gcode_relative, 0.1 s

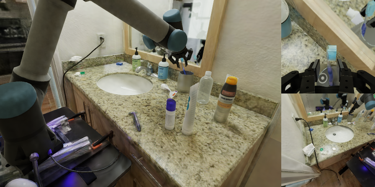R 701 -314 148, 51 -14 -85, 32 -89 33, 30. Camera -158 -519 379, 78 43 -45, 49 -87 1

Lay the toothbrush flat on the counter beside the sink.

G91 G1 X1.1 Y0.0 Z-1.4 A0.1 B-0.2 C0.0 S28.4
